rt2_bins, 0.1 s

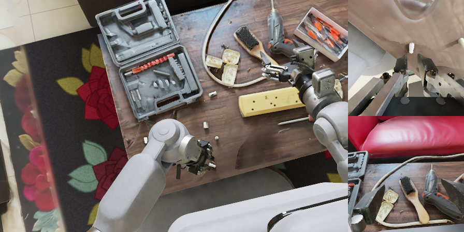R 419 -216 194, 80 11 -59, 14 -99 0, 88. L 164 2 31, -24 -35 -91, 83 -56 0, 17. Camera 150 118 1274, 14 -3 -99, -22 -98 0

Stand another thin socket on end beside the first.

0 128 128 128 128 128 128 0 129 129 125 128 128 128 205
